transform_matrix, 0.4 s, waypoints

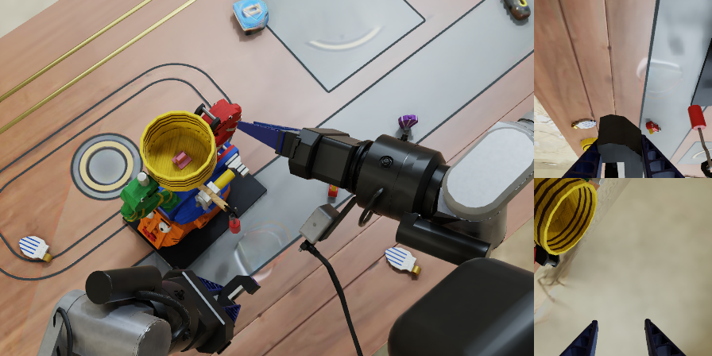R 439 -34 367, 85 43 -32, 2 58 82, 38. L 328 104 157, -4 -46 -89, 100 1 -5, 31. Camera 142 183 1201, 26 -21 -94, -63 -78 0
right matrix: -0.533 0.016 0.846 0.439 0.696 0.576 0.428 -0.034 -0.481 0.817 -0.318 0.367; gripper: 0.038
left matrix: -0.034 0.999 -0.039 0.328 0.889 0.013 -0.458 0.104 -0.457 -0.050 -0.888 0.157; gripper: 0.031

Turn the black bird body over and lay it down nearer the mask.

left matrix: -0.196 0.981 0.015 0.417 0.732 0.156 -0.663 0.052 -0.653 -0.119 -0.748 0.268; gripper: 0.000
